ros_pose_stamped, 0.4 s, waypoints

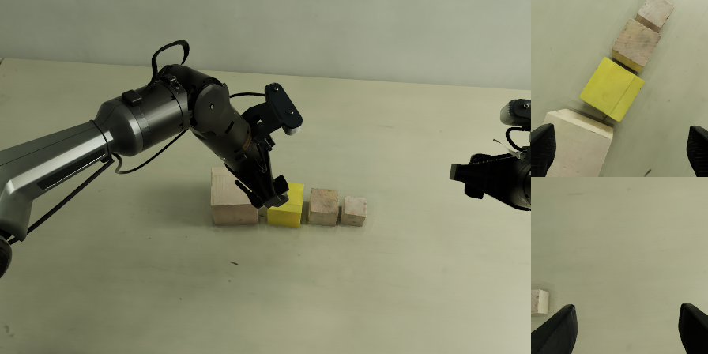R 337 -326 222, 60 -4 -80, -8 -100 -1, 71. L 345 -8 170, 19 -35 -92, -86 -51 1, 91. Camera -11 -45 702, 55 6 -83, 11 -99 0
right_pose: {position: {x: 0.3370, y: -0.3258, z: 0.2225}, orientation: {x: 0.948, y: -0.039, z: 0.314, w: 0.010}}
right_gripper: {position: 0.0709}
left_pose: {position: {x: 0.3446, y: -0.0077, z: 0.1700}, orientation: {x: 0.850, y: -0.486, z: 0.175, w: 0.106}}
left_gripper: {position: 0.0914}

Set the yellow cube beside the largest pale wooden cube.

finished: true
